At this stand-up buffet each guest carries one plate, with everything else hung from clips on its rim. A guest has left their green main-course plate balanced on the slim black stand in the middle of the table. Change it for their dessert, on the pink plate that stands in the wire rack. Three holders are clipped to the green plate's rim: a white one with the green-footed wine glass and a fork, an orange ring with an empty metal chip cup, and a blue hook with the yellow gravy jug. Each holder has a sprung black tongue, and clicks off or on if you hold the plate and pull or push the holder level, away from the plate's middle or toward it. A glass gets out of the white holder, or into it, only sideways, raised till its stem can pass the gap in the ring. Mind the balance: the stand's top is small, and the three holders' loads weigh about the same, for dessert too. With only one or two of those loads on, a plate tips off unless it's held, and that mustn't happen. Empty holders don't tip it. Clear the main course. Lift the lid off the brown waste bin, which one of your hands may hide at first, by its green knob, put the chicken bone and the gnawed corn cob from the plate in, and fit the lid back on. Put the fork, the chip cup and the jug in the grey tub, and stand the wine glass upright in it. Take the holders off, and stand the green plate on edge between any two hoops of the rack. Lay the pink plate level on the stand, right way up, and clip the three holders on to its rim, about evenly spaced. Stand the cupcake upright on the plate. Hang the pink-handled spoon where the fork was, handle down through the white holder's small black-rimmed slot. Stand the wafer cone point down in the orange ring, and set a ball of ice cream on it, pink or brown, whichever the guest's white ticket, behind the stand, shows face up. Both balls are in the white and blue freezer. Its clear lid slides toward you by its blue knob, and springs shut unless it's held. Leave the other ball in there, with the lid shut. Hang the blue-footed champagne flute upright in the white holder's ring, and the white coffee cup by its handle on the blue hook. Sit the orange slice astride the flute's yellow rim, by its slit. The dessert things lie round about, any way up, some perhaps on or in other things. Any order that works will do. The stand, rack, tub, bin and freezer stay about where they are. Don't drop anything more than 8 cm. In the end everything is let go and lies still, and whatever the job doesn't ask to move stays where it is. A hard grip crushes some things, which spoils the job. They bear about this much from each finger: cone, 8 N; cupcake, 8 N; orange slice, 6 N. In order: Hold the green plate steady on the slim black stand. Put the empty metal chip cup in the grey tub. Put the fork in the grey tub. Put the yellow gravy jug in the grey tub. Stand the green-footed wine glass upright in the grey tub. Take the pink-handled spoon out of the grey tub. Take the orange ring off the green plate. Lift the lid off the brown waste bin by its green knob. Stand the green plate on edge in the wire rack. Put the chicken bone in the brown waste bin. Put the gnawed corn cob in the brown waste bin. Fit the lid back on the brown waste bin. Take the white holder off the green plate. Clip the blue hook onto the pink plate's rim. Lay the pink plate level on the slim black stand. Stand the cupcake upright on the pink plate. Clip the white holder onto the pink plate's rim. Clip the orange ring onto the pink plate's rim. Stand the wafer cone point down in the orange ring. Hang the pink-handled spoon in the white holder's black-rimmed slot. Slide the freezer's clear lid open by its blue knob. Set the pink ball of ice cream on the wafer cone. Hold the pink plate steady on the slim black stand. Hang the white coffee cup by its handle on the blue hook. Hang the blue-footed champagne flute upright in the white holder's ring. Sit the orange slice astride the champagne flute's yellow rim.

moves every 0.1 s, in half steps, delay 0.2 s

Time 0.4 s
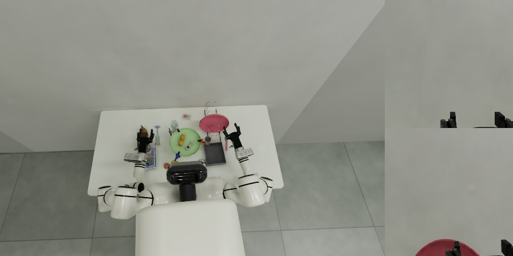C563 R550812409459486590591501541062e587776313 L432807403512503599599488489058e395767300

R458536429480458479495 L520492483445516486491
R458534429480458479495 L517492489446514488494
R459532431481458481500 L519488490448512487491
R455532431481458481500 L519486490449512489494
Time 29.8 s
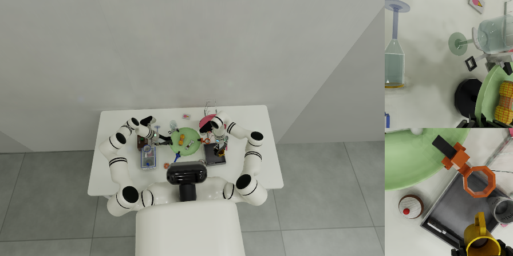C563 R541840381512599488570500572049e569747357 L466835392555584506583445509006e416730347

R502540499
R500542500
R502534499
R499524498
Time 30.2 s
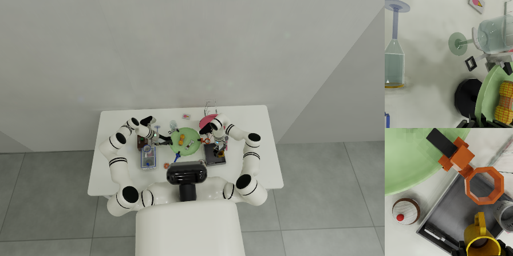C563 R541848382512599488569500572049e567750356 L466835392555584506583445509006e416730347

R502514499
R502506499
hold
hold
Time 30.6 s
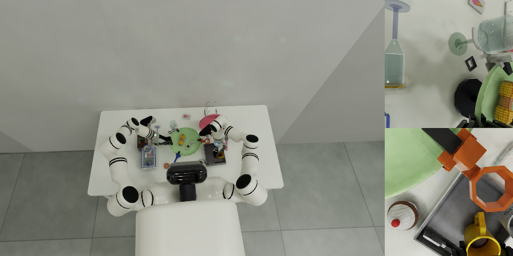C563 R541851381512599488569500572049e566752356 L466835392555584506583445509006e416730347

hold
R503500501501502497516
R500500500499502498516
R500500500500500500513
hold
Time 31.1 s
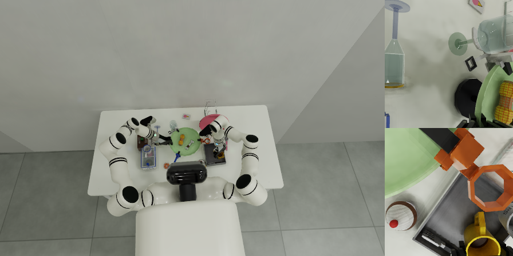C563 R541851382512599488570500572062e566752356 L466835392555584506583445509006e416730347

hold
hold
hold
R497480504
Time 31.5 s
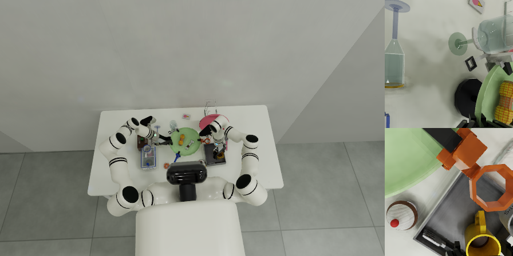C563 R541851381512599488570500571064e566751356 L466835392555584506583445509006e416730347

R495460507
R490450507
R490450507
R485458510502498504500
R482466514506496506500
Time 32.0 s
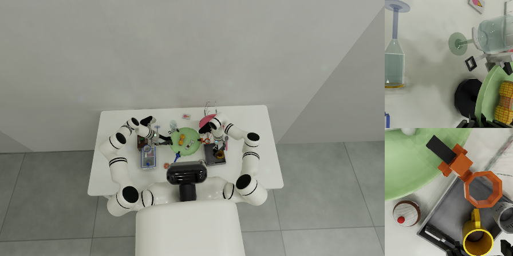C563 R540842383512599488570500571064e567748357 L466835392555584506583445509006e416730347

R467458522509494513500
R450448533515492519500
R435446544519494524500
R427448546519496524500
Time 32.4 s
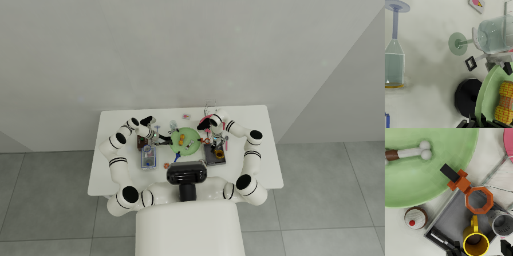C563 R532833387503600496567501574064e569744358 L466835392555584506583445509006e416730347

R418456546518500522500
R412462547518502522500
R409472546517502520500
R406478545517504518500
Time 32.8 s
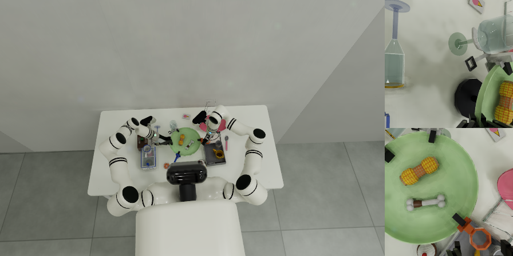C563 R516824398487599510567502574064e569742359 L466835392555584506583445509006e416730347

R404482544516506517500
R401484543516506517500
R400486542519506519500
R398488538523506522500e470510500
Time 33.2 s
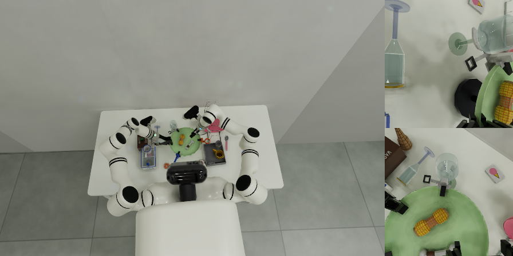C563 R497820408476594522571501571064e562743360 L466835392555584506583445509006e416730347

R400494530531506524500e483524493
R399498527537508528500
R441504509522502516500
R480506492506496503500
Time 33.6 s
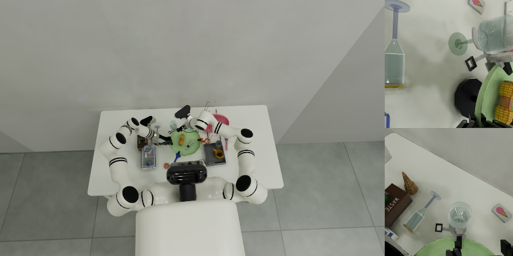C563 R477818417463581545577500564064e558746360 L466835392555584506583445509006e416730347

hold
hold
hold
hold
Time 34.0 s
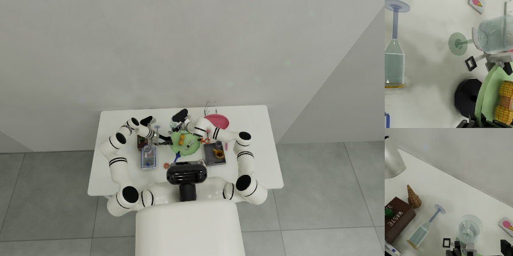C563 R475818416461579547576499565064e557749358 L466835392555584506583445509006e416730347

hold
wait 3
R483514516517500516500
R466528529535500531500
R481528510521498518500
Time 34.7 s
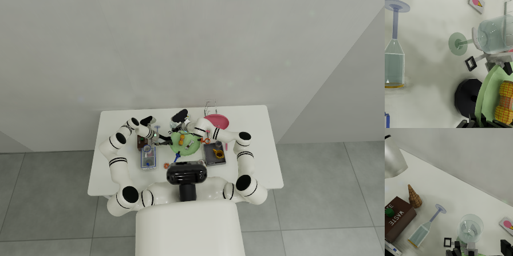C563 R473818418457574551576499565064e558752357 L466835392555584506583445509006e416730347

R491512496505498504500
R490508512
R486520521
R481522519
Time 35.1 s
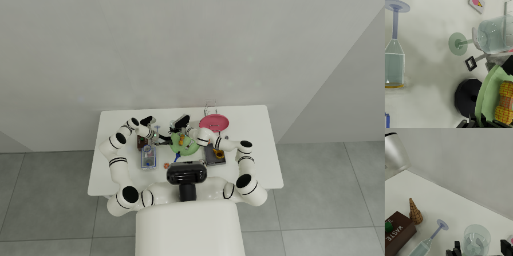C563 R470823420451565558575499566064e559760352 L466835392555584506583445509006e416730347

R478518514
R481516512
R486514512
R490508507
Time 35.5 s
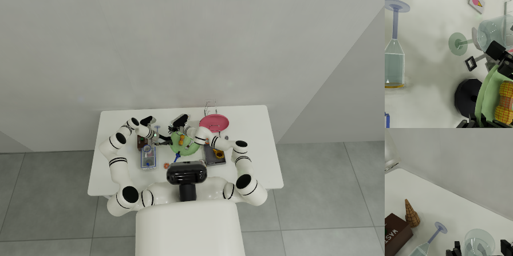C563 R467827424451565558576499566064e554761352 L466835392555584506583445509006e416730347

R496502502
R497500499500500500460
R500500500500500500460
R500500500500500500460
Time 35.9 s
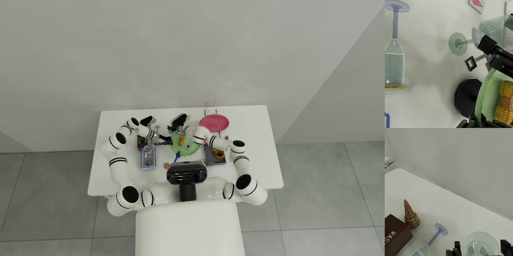C563 R465828425450565558575499566051e552761352 L466835392555584506583445509006e416730347

R501500502500500500460
R501500502500500500460
R501500502500500500460
hold
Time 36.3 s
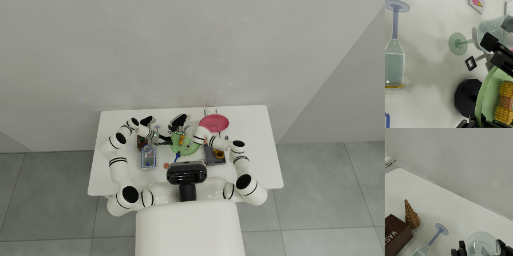C563 R465828425450565557575499566049e552760352 L466835392555584506583445509006e416730347

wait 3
R500484500
R500468500
R496470505
R496482509
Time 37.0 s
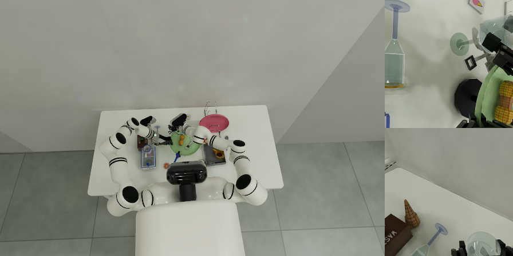C563 R465825425451565557575499566049e552759353 L466835392555584506583445509006e416730347

R492492511
R489494517
R478494523
R470494529
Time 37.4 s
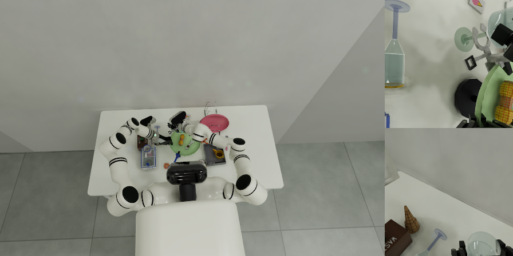C563 R465824428451565558575498566049e550757354 L466835392555584506583445509006e416730347

R474490523499502503490
R482486514500504504490
R490480512505504504490
R499476516506506503490
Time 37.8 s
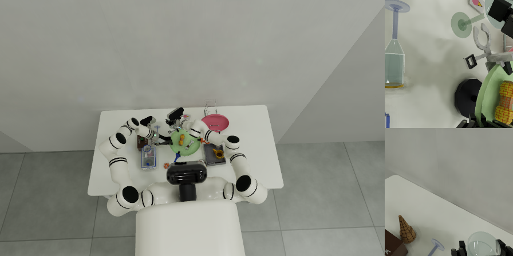C563 R461822433451565558576499564049e545754355 L466835392555584506583445509006e416730347

R508444528513514507490e507494505
R518414543516524509490e510492506
R526398549522524507490
R529400546521526509490
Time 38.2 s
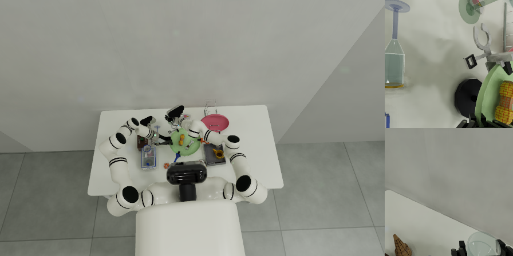C563 R463811439455557568583499555049e546754356 L466835392555584506583445509006e416730347

R534414521513516507490
R542430498502510504490e540464520
R554450474489502501490e567452523
R562462454484492495490
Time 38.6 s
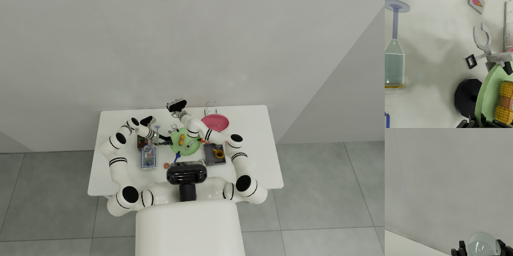C563 R469793443462549578590501544049e551750357 L466835392555584506583445509006e416730347

R568480432474484493490
R572490423469480494490
R573492416468480494490
R573492416468480492490
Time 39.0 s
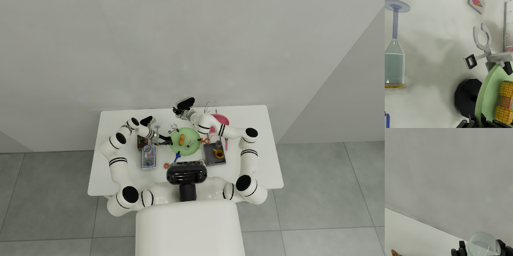C563 R480789428455564563583505555049e567740359 L466835392555584506583445509006e416730347

R570492415468480492490
R570494413468480494490
R570504413470482495490
R570512413475484495490
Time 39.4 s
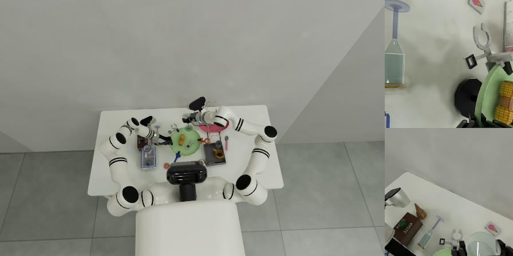C563 R493788409451578538573514567049e582731356 L466835392555584506583445509006e416730347

R568536423486488496490
R568554432497492499490
R563574448511498503490
R559584466521504505490e571544412
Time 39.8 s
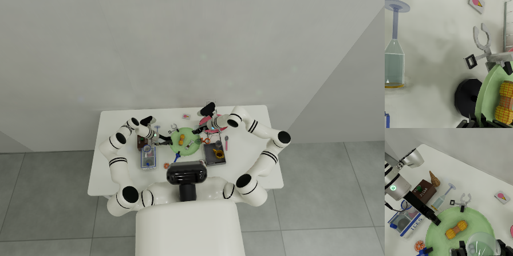C563 R507795392449583524566520572049e595731346 L466835392555584506583445509006e416730347

R556594468526504507490e560558400
R551592473529506507490
R539580475524506507490
R529566478523506508490
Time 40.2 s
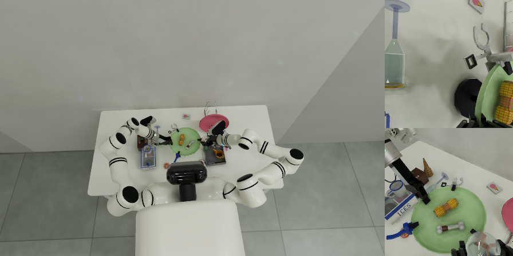C563 R519814387447575540568508573049e607742328 L466835392555584506583445509006e416730347

R519550485520506508490
R517546484514504506490
R507534492510502506490
R504534495
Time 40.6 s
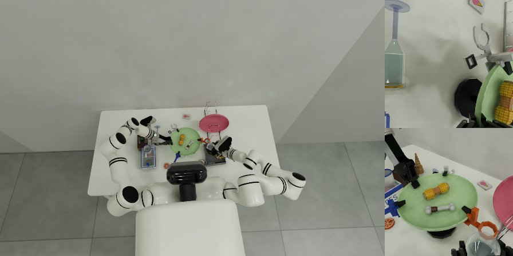C563 R524825383446566552569500572049e609754310 L466835392555584506583445509006e416730347

R498532501
R496536502
R496528500
R494518501
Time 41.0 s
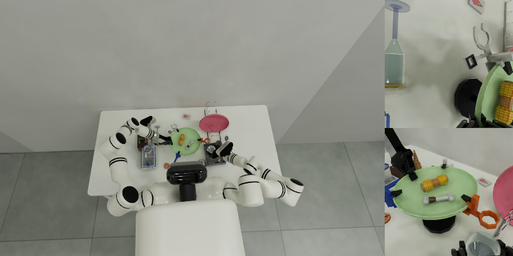C563 R525833383446565553570500572049e607758305 L466835392555584506583445509006e416730347

R496506500
hold
R496498502
R496498502
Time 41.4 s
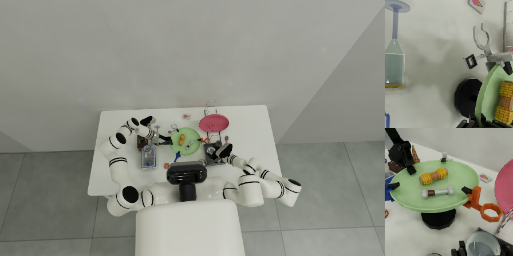C563 R525836383446565553570500571049e606760306 L466835392555584506583445509006e416730347

R497498499
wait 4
R498498501500500500514
R500500500500500500508
R501500502500500500506
hold
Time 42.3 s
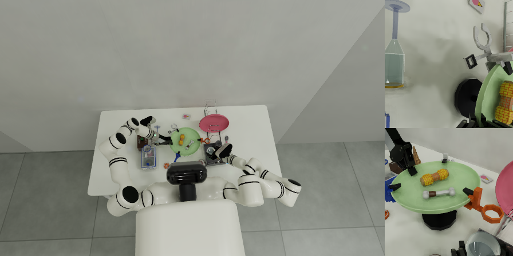C563 R524835382445564553570500572057e607760305 L466835392555584506583445509006e416730347

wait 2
R512488489
R523476479
R531470477499502498500
R532470479497504499500
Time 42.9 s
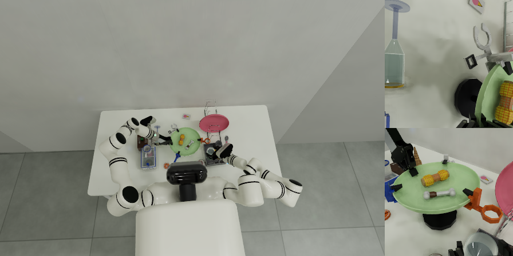C563 R526833380445564553569500572057e608757304 L466835392555584506583445509006e416730347

R526480489493506499500
R522488499492508498500
R518488513485514497500
R519490519478520496500
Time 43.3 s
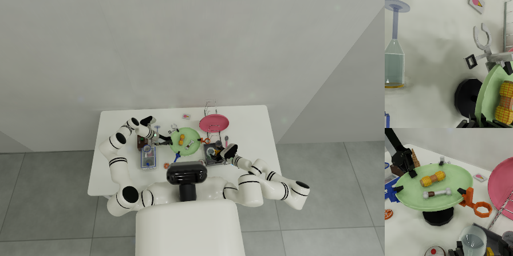C563 R532828378448567553573502569057e611752303 L466835392555584506583445509006e416730347

R527486538471528493495
R534488548463534490495
R536486560464534487492
R545488569462534484494
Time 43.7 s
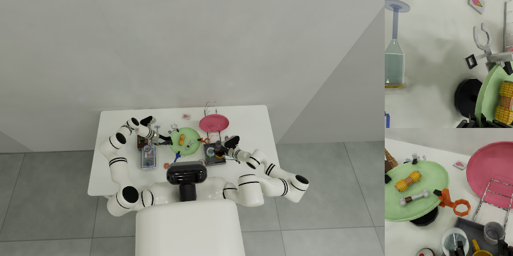C563 R538827385462580546586513549053e609750314 L466835392555584506583445509006e416730347

R546488573464534483492
R539488574464534483494
R530496561461532482492
R519502549459530483494
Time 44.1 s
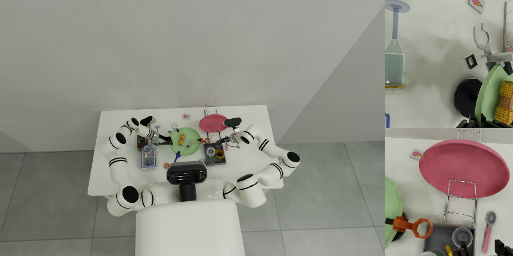C563 R550826400484595528597511520044e599744338 L466835392555584506583445509006e416730347

R511510537458528484492
R501512531464524487494
R489508513474516493500
R483504498488506499500
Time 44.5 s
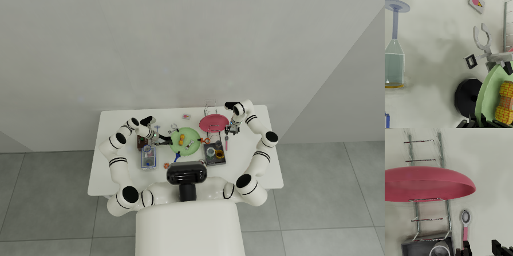C563 R557828409499600502600501496034e579739356 L466835392555584506583445509006e416730347

R486502496
hold
hold
hold
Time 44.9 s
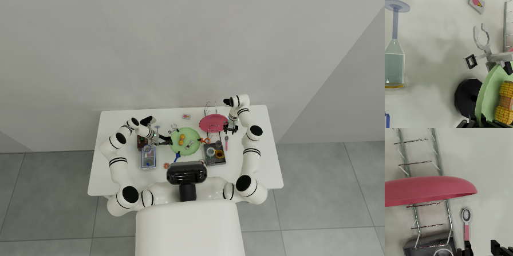C563 R555828409500600497600500494033e567738360 L466835392555584506583445509006e416730347

hold
R497530504508500498500
R498558510515502499500
R506570511517500498500
R507570512519500497500
R498570510520500499500
